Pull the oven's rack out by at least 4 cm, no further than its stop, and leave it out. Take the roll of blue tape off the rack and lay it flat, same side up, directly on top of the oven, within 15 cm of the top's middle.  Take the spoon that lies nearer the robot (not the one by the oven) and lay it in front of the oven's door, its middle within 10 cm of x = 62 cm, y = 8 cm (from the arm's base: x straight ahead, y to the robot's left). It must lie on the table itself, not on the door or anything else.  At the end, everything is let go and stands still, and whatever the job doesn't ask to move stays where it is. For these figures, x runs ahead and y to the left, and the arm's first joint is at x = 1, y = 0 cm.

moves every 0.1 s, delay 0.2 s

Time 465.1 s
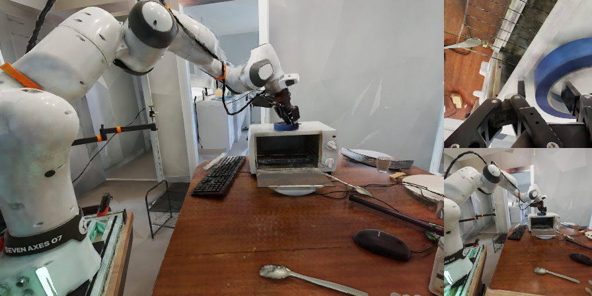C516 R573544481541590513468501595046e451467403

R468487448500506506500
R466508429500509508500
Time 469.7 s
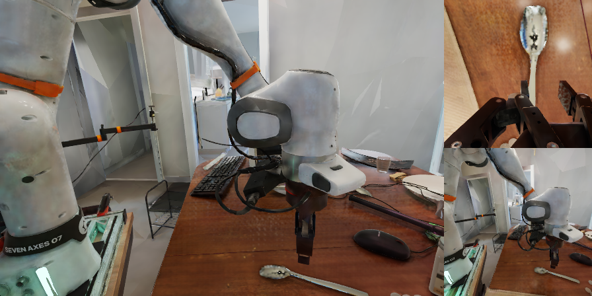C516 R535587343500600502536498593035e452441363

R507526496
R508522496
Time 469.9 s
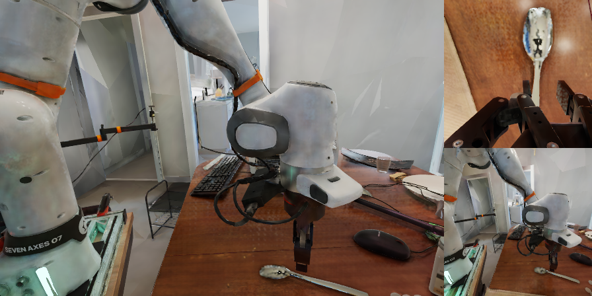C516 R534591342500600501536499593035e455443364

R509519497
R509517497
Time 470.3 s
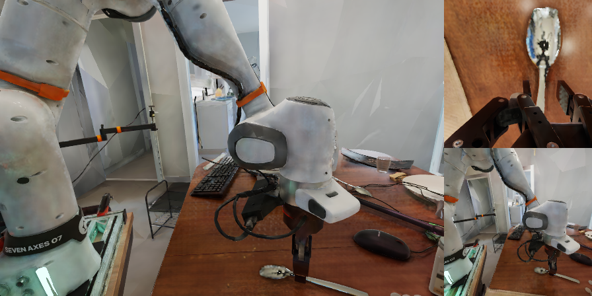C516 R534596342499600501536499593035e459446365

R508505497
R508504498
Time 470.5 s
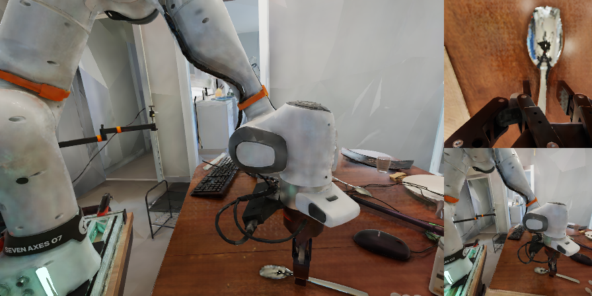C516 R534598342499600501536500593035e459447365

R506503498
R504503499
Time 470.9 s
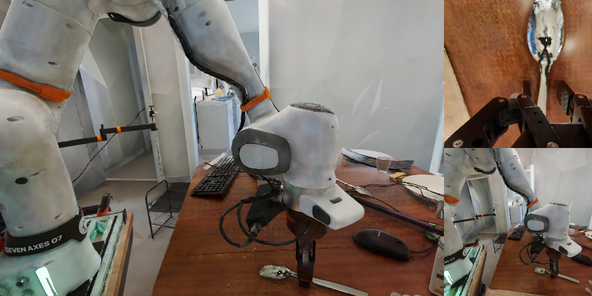C516 R536598341500600500536500593035e461448366

hold
hold
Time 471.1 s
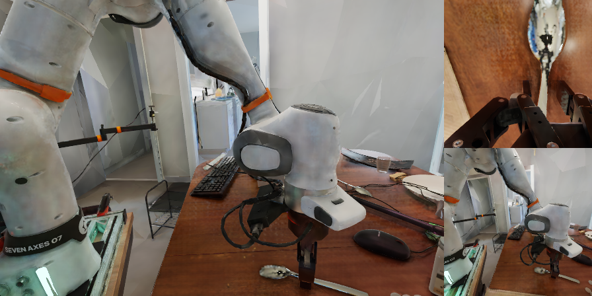C516 R536599341500600500536500593035e461448366

R499499501
R499499501
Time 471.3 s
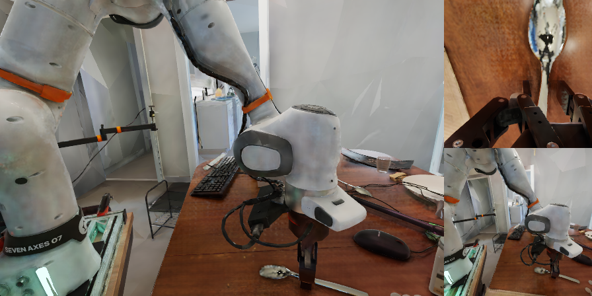C516 R536599341500600500536500593035e461448366

R499499501
R499499501
R499499501
R499499501
R499499501500500500464
R499499501500500500464
R499500501500500500467
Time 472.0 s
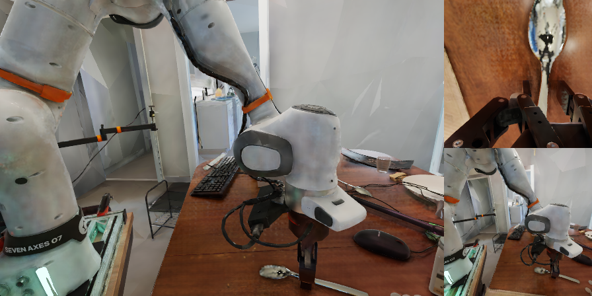C516 R536599341500600500536500593032e461448366

R499500501500500500477
R499500501500500500486
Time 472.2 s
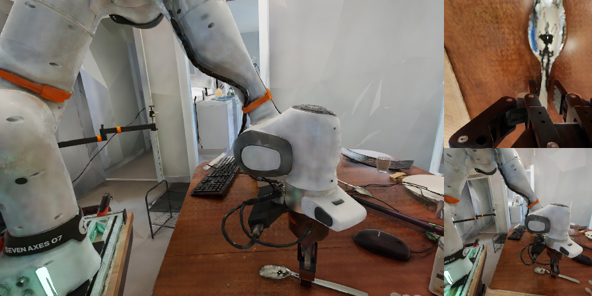C516 R536599341500600500536500593013e461448366

R499499501500500500490
R499487501500500500490
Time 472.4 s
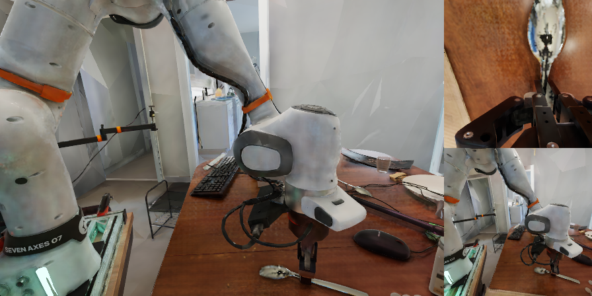C516 R536599341500600500536500593010e461448366

R499474501500500500490
R500461509
R500451516
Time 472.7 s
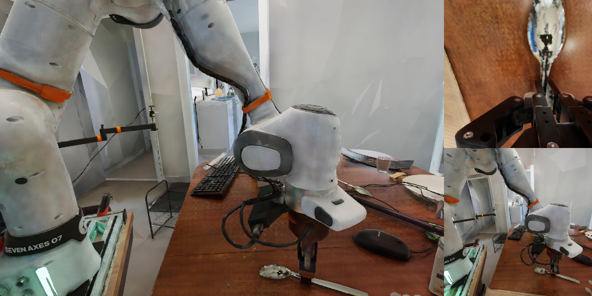C516 R537598341500600500536500593010e460448366

R502459538
R503471556
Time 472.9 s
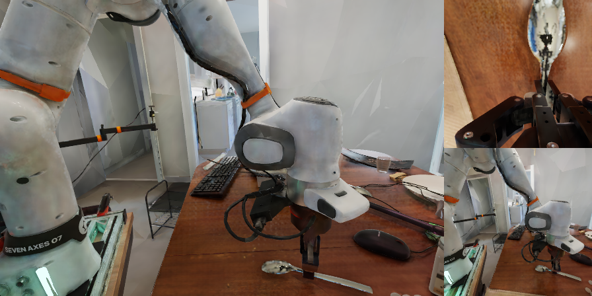C516 R539592342501600500535500594010e458445366

R505485570
R509494576
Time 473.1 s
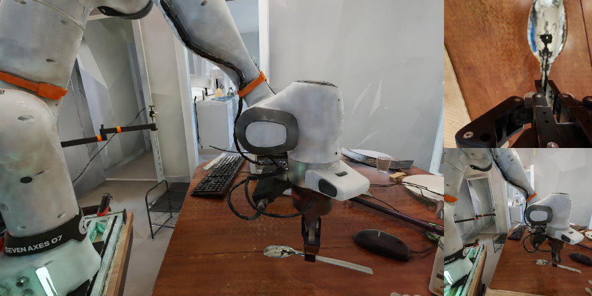C516 R540586350501600502535498594010e454443366

R514499578498501502490
R518502577497502502490
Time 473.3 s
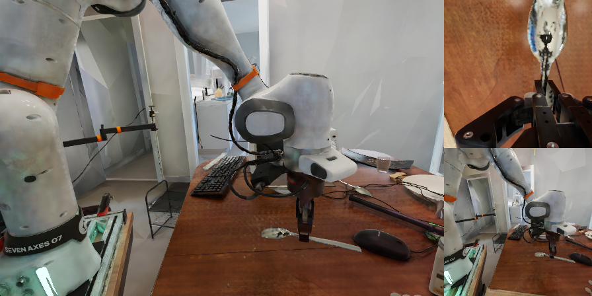C516 R541585362501600503535497594010e452442369

R521504574496502502490
R523506573495502501490
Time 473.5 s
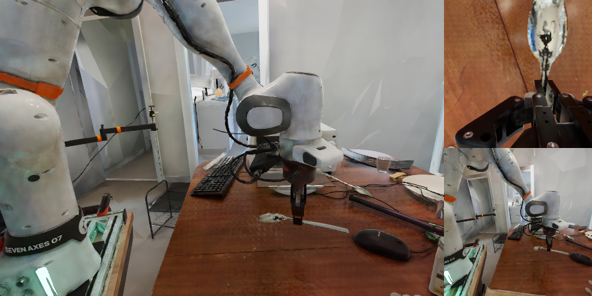C516 R543584379501600504535496594010e451444374

R522512564495502501490
R521517555495501501490
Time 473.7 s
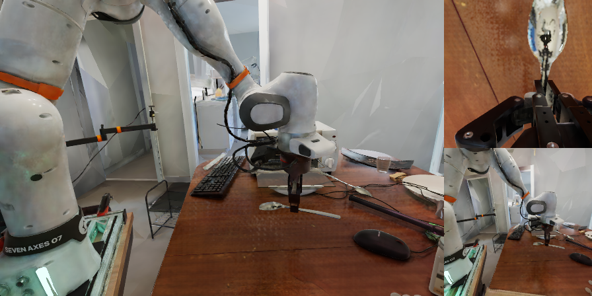C516 R545584388501600504535496594010e451445377

R517527536495501501490
R514535520495502501490
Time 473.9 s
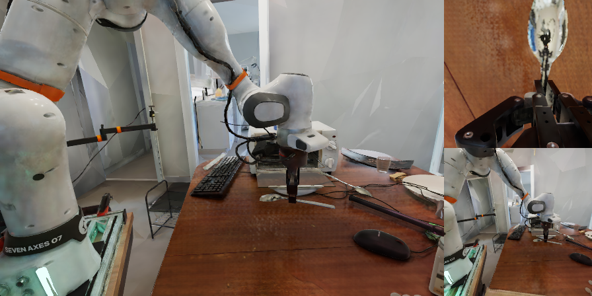C516 R547585399501600504534496594010e453448381

R511535507496502501490
R509532501497503501490
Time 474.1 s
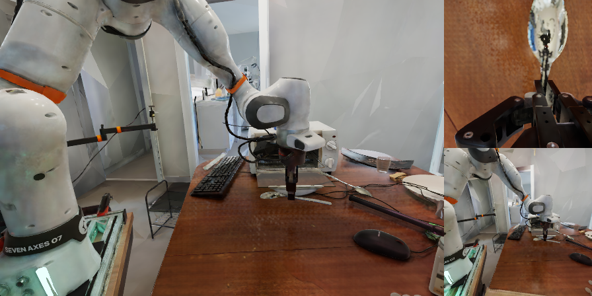C516 R548588404501600503534497594010e454452384

R509524499498503500490
R510518499
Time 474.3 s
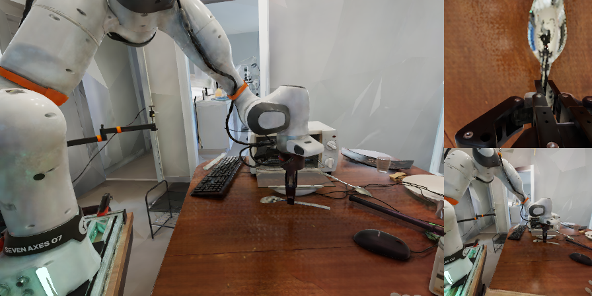C516 R548593404499600501534499594010e456455386

R510511501
R509507502
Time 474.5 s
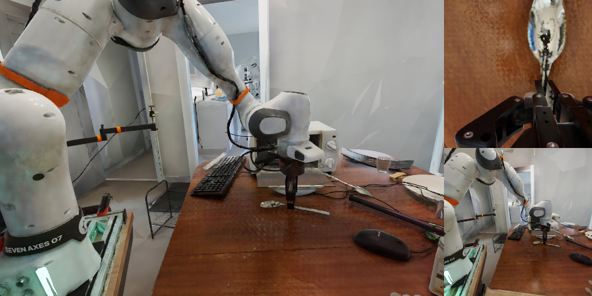C516 R548596404498600501534500594010e458457387

R509505502
R508504501
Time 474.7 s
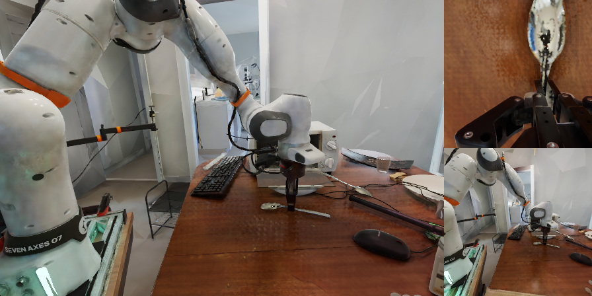C516 R548597404498600501535500594010e458458387

R508504500
R508504500
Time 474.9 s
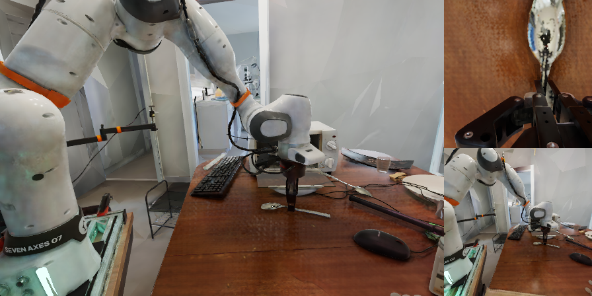C516 R548597404498600501534500594010e458458387

R507504500
R505503500
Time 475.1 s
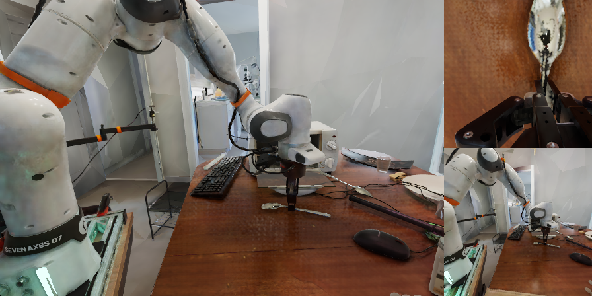C516 R549597404499600501535500594010e459458388

R503502500
hold
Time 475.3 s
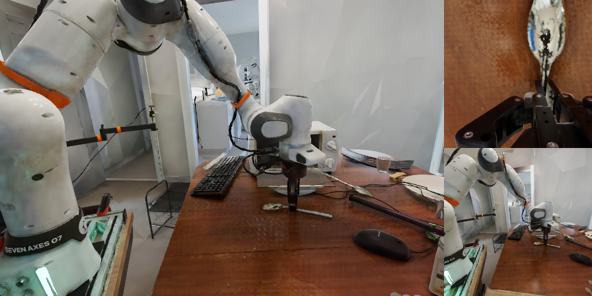C516 R550598404500600500536500593010e459459388

hold
hold
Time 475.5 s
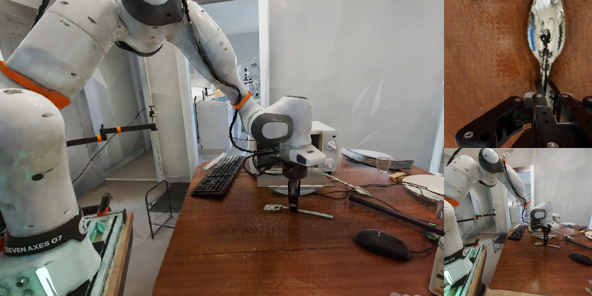C516 R550598404500600500536500593010e459459388

hold
R499499500
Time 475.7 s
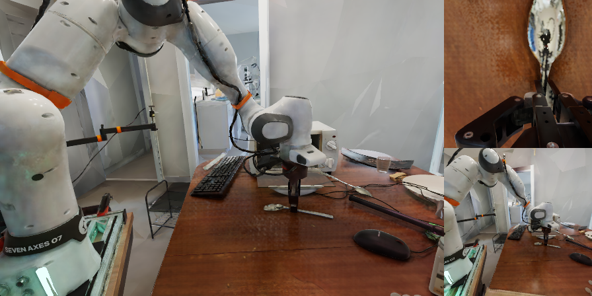C516 R551598404500600500536500593010e459459388

R498499500
R498499500
R499499500
R499499499
R499499499
R499498499500499500535
R499498499500499500535
R499487499500499500534
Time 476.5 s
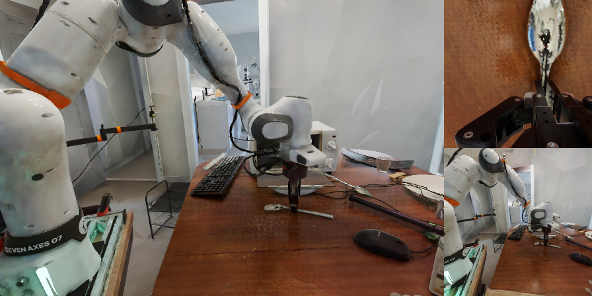C516 R551598404500600500536500593010e459459388

R499477499500499500525
R498457499500500500536
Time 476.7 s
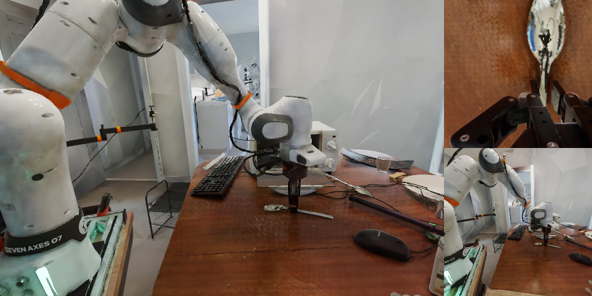C516 R551598405500600500536500593033e459459388

R496441498500500501528
R492435497500501502534
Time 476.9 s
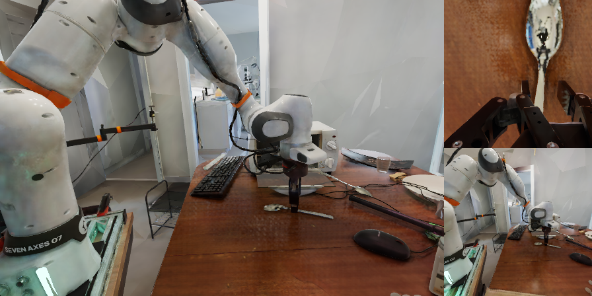C516 R552595405502600500535499594046e458457387

R488435498500501503525
R485447497500501503524
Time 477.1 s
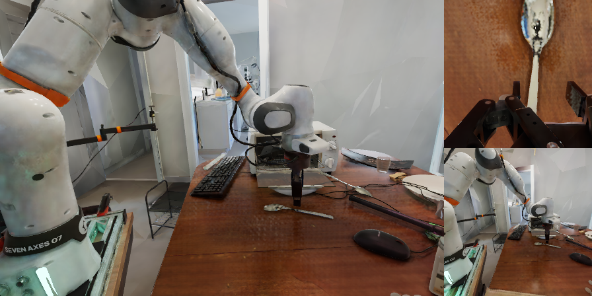C516 R554586405503600500535499594064e456454385

R483459496499500504515
R482477495499500504506
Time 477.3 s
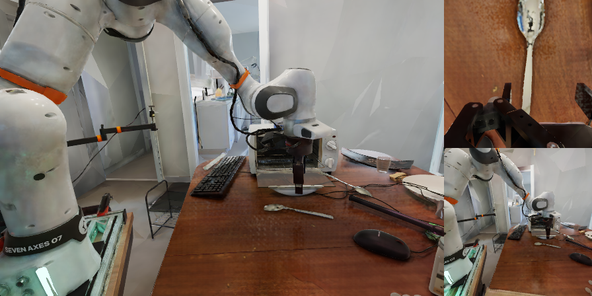C516 R555576405503600501536498593082e453450382

R483490495499500504500
R485498495499501503500
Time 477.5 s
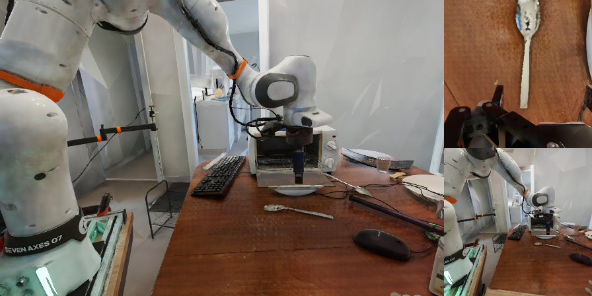C516 R554571405503600501535498594088e451447381

R486501496498501503500
R487500496498500503500
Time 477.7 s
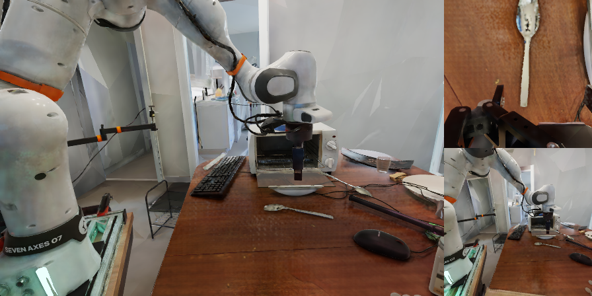C516 R554570405502600502536498593088e451446380

R488499497
R490499498
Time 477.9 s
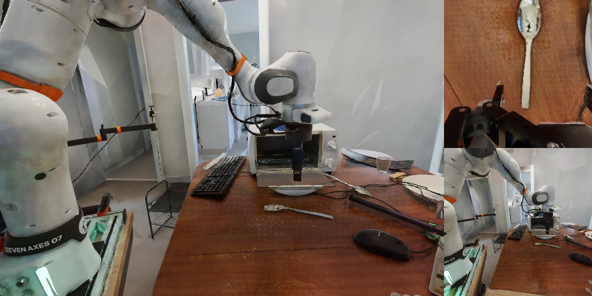C516 R552571405501600501536499593088e450446380

R493498498
R496498499
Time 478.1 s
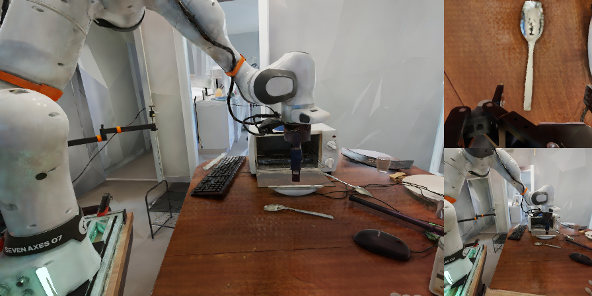C516 R551571405500600500536500593088e450446381

R498498499
hold
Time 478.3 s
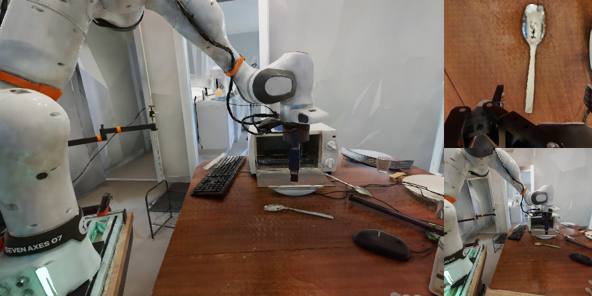C516 R550571404500600500536500593088e449446380

hold
hold
